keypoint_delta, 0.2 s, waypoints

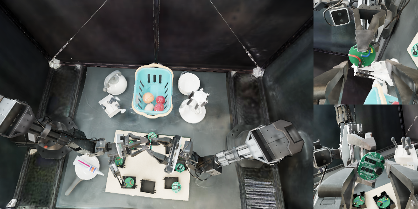R -15 747 105, -92 -20 34, 29 25 92, 40. L -36 755 110, 100 1 6, 1 97 -26, 57. Camera 959, 1 94 34, 100 -1 0

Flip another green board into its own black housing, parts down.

R500499500503505510497499490 L514494496500503498499495502
